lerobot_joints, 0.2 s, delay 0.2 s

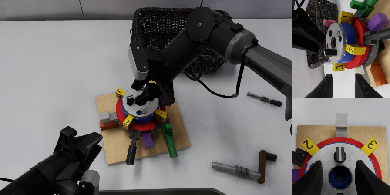R joints 32 114 -92 37 67 -85, 310 17 160, -16 58 -80, 96 26 0, 33. L joints -73 53 -17 88 35 -22, 181 102 182, 69 -55 -48, -49 15 -86, 20. Camera -9 9 698, 50 -1 -87, -1 -100 1
{"right_j1.pos": 32.4, "right_j2.pos": 113.6, "right_j3.pos": -92.3, "right_j4.pos": 36.8, "right_j5.pos": 67.4, "right_j6.pos": -85.1, "right_grip.pos": 34, "left_j1.pos": -73.2, "left_j2.pos": 53.2, "left_j3.pos": -16.6, "left_j4.pos": 87.8, "left_j5.pos": 34.5, "left_j6.pos": -21.6, "left_grip.pos": 20}

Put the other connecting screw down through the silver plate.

{"right_j1.pos": 24.4, "right_j2.pos": 110.5, "right_j3.pos": -90.0, "right_j4.pos": 33.2, "right_j5.pos": 65.6, "right_j6.pos": -85.0, "right_grip.pos": 34, "left_j1.pos": -73.2, "left_j2.pos": 53.2, "left_j3.pos": -16.6, "left_j4.pos": 87.8, "left_j5.pos": 34.5, "left_j6.pos": -21.6, "left_grip.pos": 21}
